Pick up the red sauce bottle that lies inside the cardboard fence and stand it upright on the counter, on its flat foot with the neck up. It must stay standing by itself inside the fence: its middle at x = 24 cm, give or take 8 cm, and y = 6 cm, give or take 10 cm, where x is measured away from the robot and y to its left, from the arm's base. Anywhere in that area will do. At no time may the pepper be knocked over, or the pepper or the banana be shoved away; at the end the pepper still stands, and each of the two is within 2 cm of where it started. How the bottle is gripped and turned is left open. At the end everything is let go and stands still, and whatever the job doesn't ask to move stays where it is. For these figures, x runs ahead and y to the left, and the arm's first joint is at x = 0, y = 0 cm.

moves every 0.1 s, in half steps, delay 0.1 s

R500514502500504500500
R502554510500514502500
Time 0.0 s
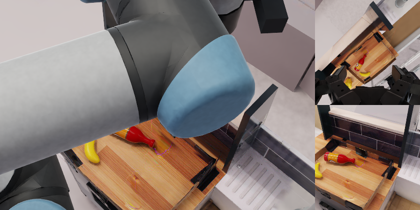C562 R515639331497600498508498400085

R500612516503528503500
R489676523503544505500
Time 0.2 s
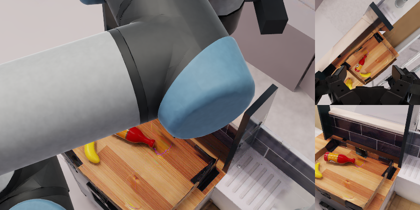C562 R516642331497600498505498400085

R468730524504558507500
R442764517504568509500
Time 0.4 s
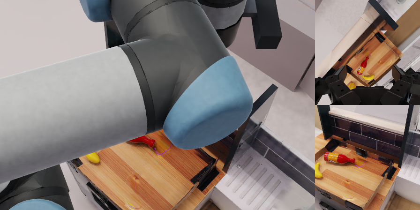C562 R516653333496600500495499400085

R445712511504554507500
R424710501504556507500
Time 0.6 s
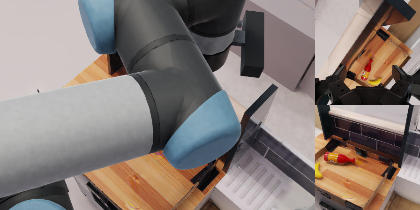C562 R513669334495600501481500402085

R410694494502554510500
R403680489502552510500
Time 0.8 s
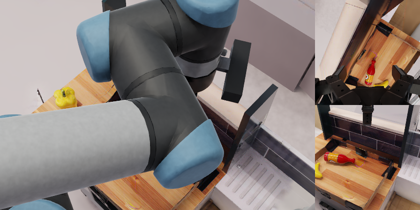C562 R509680334494600503471501404085

R411646488502542508500
R434600489501530506500
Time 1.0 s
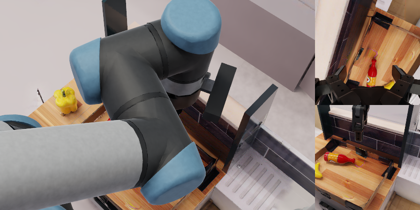C562 R504691334492600504461501408085

R455560492501518504500
R472534494498508502500
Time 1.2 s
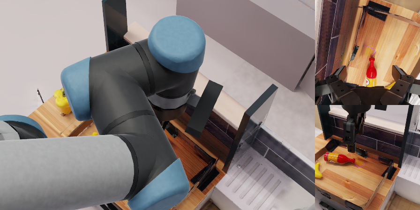C562 R500696333492600505455501411085

R483518496
R487512497
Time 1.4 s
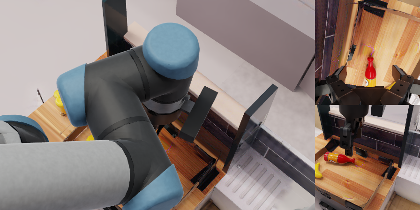C562 R499698333492600505454501411085

R491508498
R493506497
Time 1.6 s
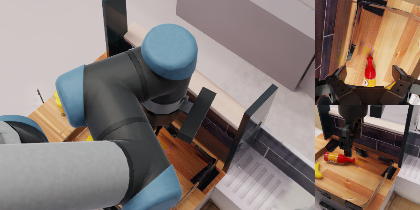C562 R499698333491600505454500411085

R495504497
hold
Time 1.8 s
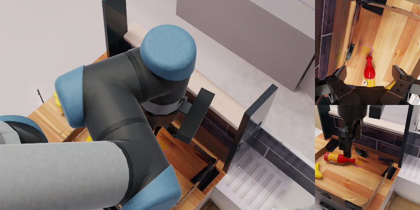C562 R498699333491599504454500411085

hold
hold
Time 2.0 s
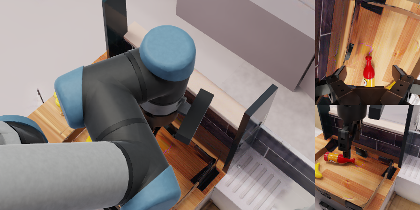C562 R498699333491599504454500411085

hold
hold
R500504502503500505460
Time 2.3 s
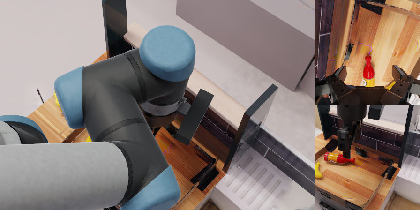C562 R498699333491599504454500411085

R500508502506500509460
R500512502507500513460
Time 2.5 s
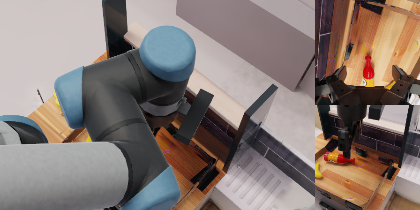C562 R498699333490599505454500411085

R500516502507500515490
R500516502507500515460
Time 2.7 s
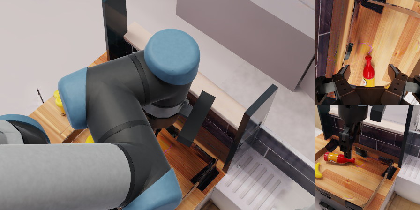C562 R498700333487599506454500411056

R500516502507500515474
R500512502507500513485
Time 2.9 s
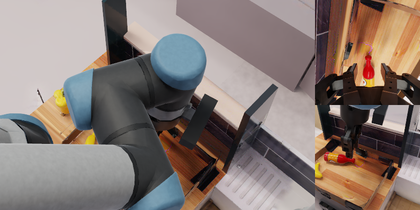C562 R498701333484598508454500411045

R500512502507500511485
R500510502507500511500
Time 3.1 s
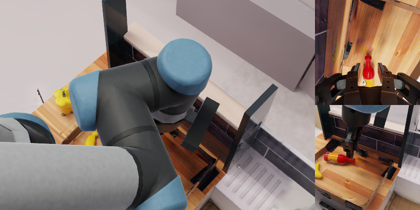C562 R497702333482598509455499411030

R500510502506502509500
R500508502506502509500
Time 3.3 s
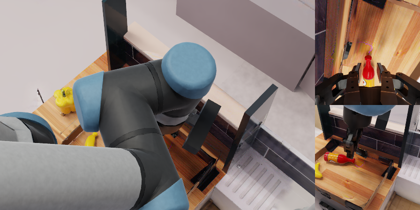C562 R497702333480597510455500411030

R500508502506502509500
R500508502504500509500
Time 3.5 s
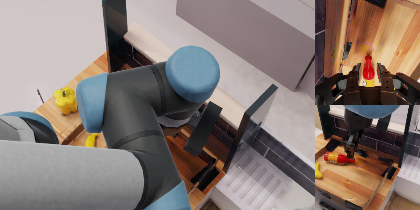C562 R498703333478597511454500411030

R500508502504500509500
R500508502504500509500
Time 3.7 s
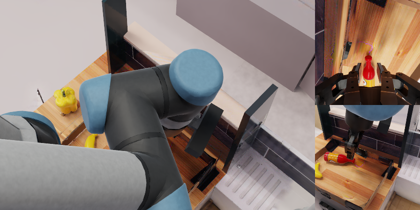C562 R497703333476596512454500411030

R502508502504500507500
R502506502504500507500
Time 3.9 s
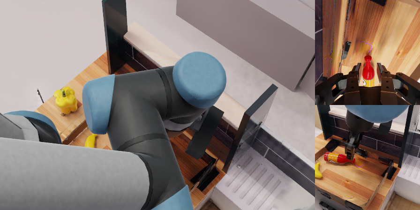C562 R497704333474596513454500411030

R503506503506500507500
R503506503506500507500
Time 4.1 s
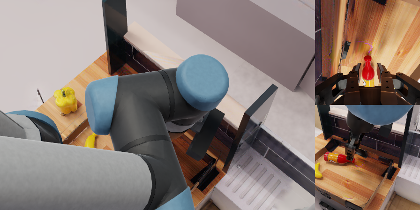C562 R497705333473595513455499411030

R505506503506500507500
R505504503504500507500
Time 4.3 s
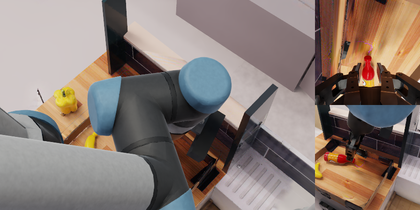C562 R497705333471595514455500411030

R505502503
R505500503
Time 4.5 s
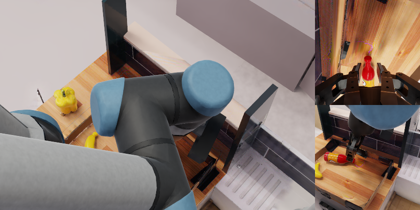C562 R497705333470594515455500411030

R504500501
R504500501
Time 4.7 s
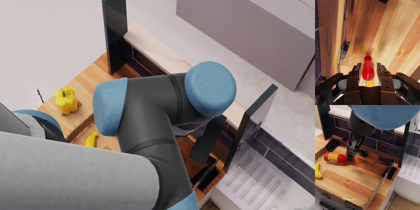C562 R497706333469594515455499411030

R504498501
R504498501
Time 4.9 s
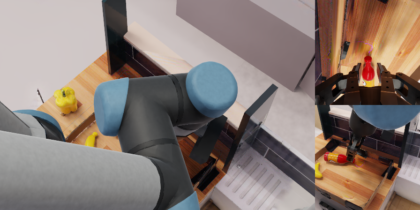C562 R497706333469594515455499411030

hold
hold
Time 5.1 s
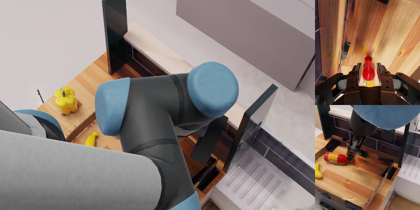C562 R497705333469594515455500411030

hold
hold
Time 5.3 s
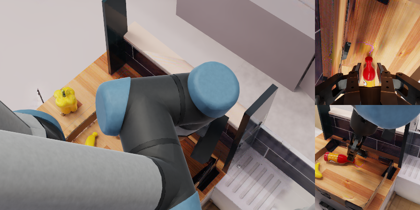C562 R498705333469594515455500411030

hold
R500510500
R500518500500498498500
R500526500
R498532500
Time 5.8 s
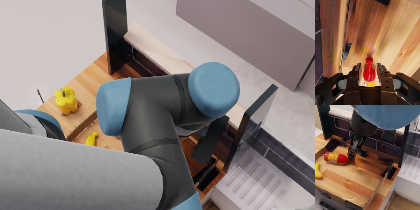C562 R498706333469594515455500411030

R496530501
R496528499
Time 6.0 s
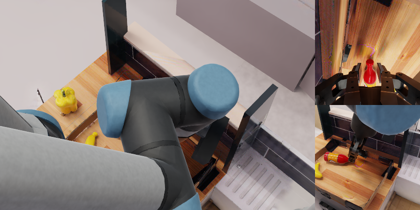C562 R498708333470594515455500411030

R496528499
R496522499
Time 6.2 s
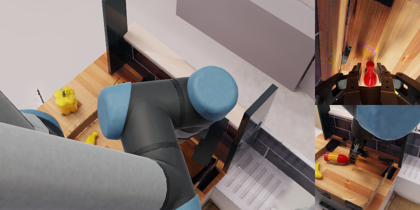C562 R498709333470594515455500411030

R496518499
R493514497
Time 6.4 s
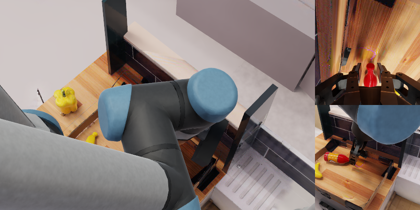C562 R498711333470594515455500411030

R493512497500498502470
R493510497500498502470
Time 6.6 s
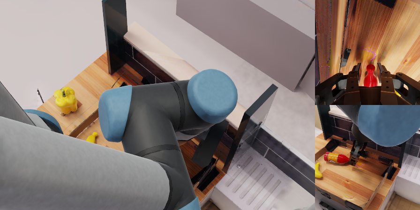C562 R498711333470594515455500411030

R493508497500500502470
R496506499
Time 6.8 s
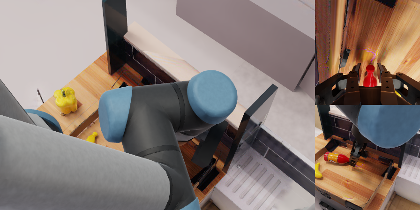C562 R498712333469594515456500410017

R496504499500500500483
R496504499500500500484
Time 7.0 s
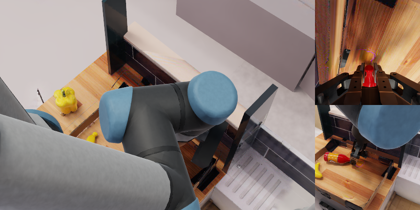C562 R498712333469594516455500411015

R496494499500500500485
R496486499500500500485
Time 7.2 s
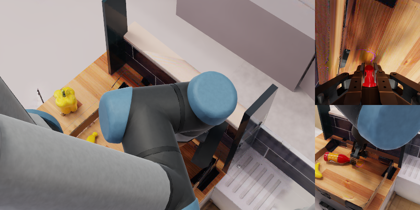C562 R498712333470594516455500411015

R496472499
R498462500
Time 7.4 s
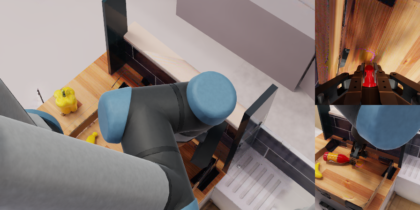C562 R498711333469594515455500411015

R500460500
R502468502
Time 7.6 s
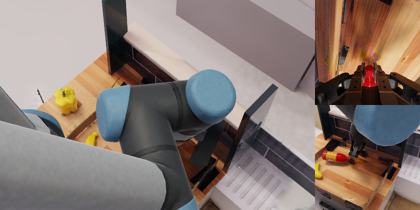C562 R497709333469594515455500411015

R504476501
R504484501
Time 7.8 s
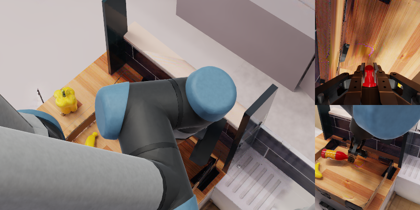C562 R497708333469594515455500411015

R504490501
R505492503
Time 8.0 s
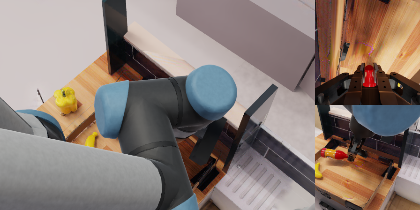C562 R497707333469594515455500411015

R507494503
R507496503
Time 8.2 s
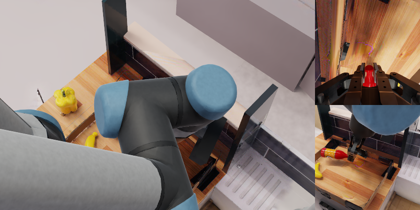C562 R497707333469594515455500411015

R504496501
hold
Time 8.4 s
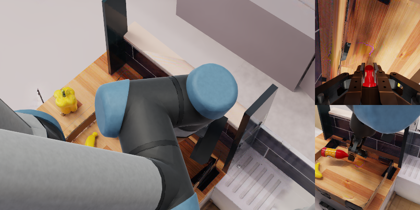C562 R498706333469594516455500411015

hold
hold
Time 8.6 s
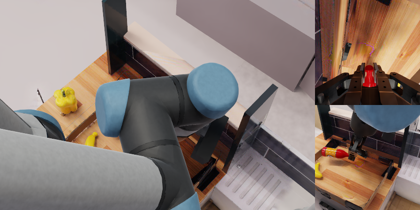C562 R498706333470594516455500411015

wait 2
R498490500493500485490
R498480500485500471490
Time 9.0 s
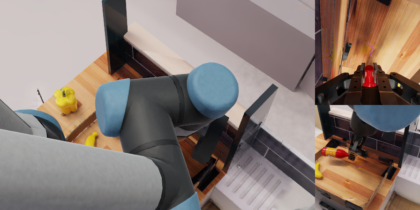C562 R498706333470594515455500411015

R498480500485500471490
R496474499481500461490
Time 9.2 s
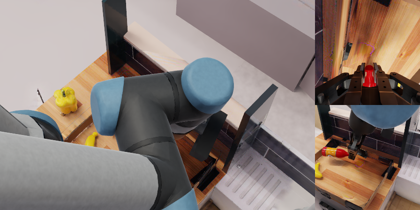C562 R498704333476596512455500410015

R494470499480500455490
R492464500476500448490
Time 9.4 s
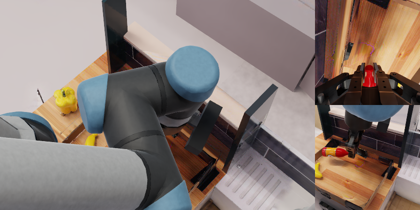C562 R498703333484598509455500410015

R490460500474500442490
R492468500480500455490
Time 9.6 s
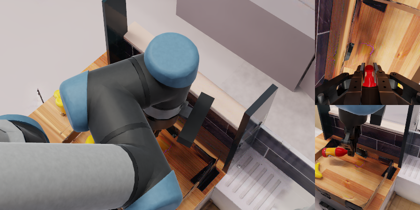C562 R498701334495600503456500410015

R490466500479500453490
R488466501479500452490
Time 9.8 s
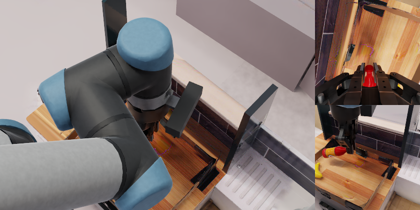C562 R497698334505600499456501410015

R488464501475500446490
R486462501474500440490
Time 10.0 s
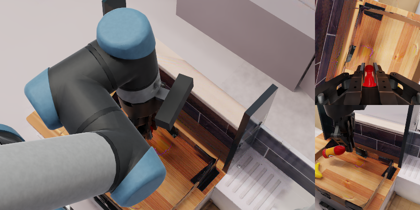C562 R496696334515599494456501410015

R486462501474500438490
R486462503473500436490
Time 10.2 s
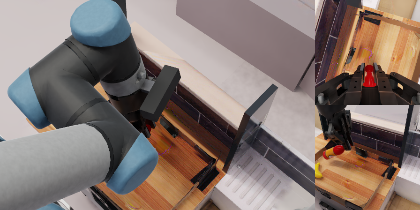C562 R495694334527596488456501410015

R489462505473500436490
R489464507473500434490
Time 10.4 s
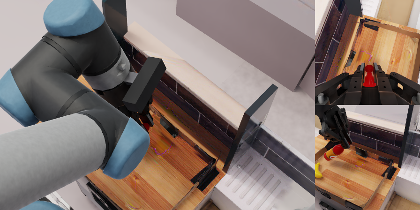C562 R495692333539590482456501410015

R489468507473498434490
R489472507473498434490
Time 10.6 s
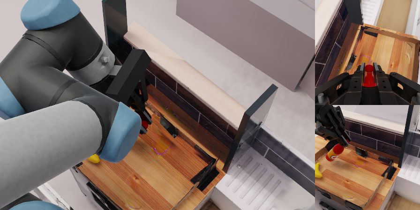C562 R494690334550583477456502410015

R491480506474498440490
R493486506475498444490
